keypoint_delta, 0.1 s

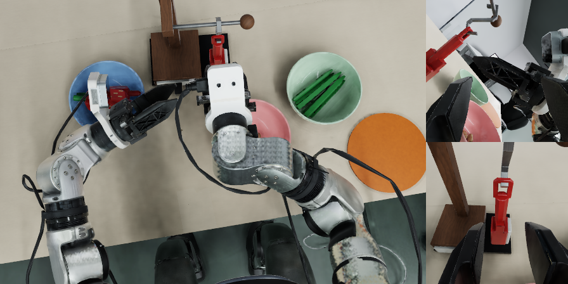R 13 671 241, -8 43 90, 100 -1 10, 35. L -65 654 196, 86 -24 46, 10 -79 -61, 60. Camera 816, 0 98 19, 100 0 0

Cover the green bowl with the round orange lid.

R526497500497503494477503498 L492495494505513504494508507
